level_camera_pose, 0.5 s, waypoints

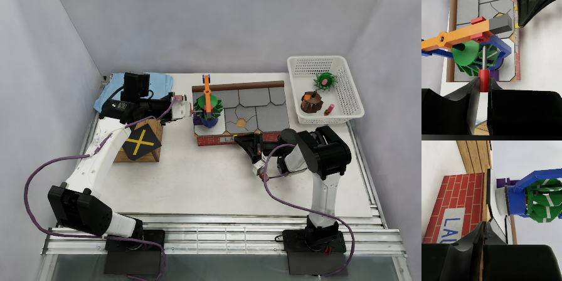R 71 853 501, -100 1 6, 0 -99 13, 3. L -100 666 500, 83 47 30, 4 49 -87, 14. Camera 958, -3 86 51, 100 4 0
R518713375400501506500401513003 L475666375583547530504549413014

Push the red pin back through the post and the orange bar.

R518713375400501506500401511000 L475664375583546531505550414000
